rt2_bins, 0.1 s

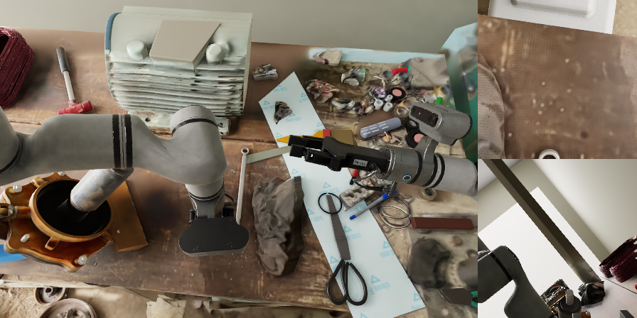R 390 -40 243, 8 99 8, 81 -2 -59, 37. L 310 104 33, -1 1 -100, -15 99 1, 11. Camera 127 33 648, 49 5 -87, 9 -100 0

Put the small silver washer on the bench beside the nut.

0 128 128 128 128 128 128 103 128 128 126 128 128 128 255
